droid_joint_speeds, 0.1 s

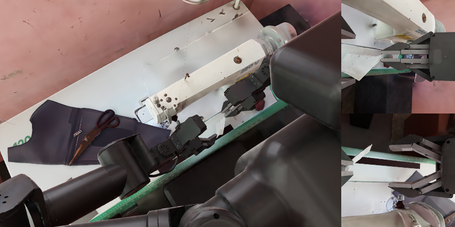R joints -17 -42 68 -155 35 84 71, 189 -34 205, -3 47 -88, 100 6 0, 9. L joints 89 115 30 -137 39 -3 4, 179 53 198, 6 -84 -54, -100 -7 0, 59. Camera 83 240 939, 25 -15 -96, -53 -85 0

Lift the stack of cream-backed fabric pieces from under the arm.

[0.00, 0.00, 0.00, 0.00, 0.00, 0.00, 0.00, 1.00, 0.00, 0.00, 0.00, 0.00, 0.00, 0.00, 0.00, 0.43]
